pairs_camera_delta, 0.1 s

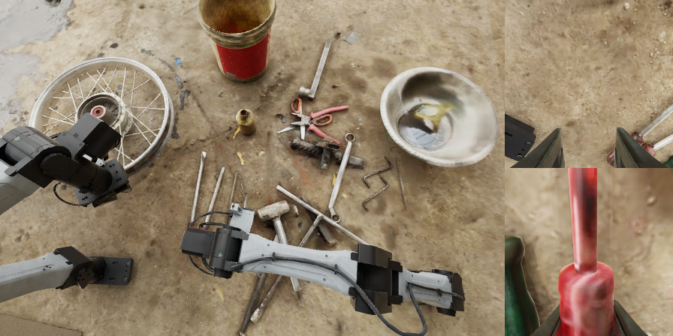R -38 216 673, 3 27 96, 99 15 -7, 27. L -325 58 597, 1 34 94, 84 -51 17, 35. Camera 722, -2 -32 -95

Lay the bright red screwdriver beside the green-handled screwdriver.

R: position x=+0 y=+0 z=+12 rotation rx=+1.5 ry=+1.0 rz=+0.6 grip=-27 | L: position x=+0 y=+0 z=+0 rotation rx=-0.1 ry=+0.1 rz=+0.0 grip=+1
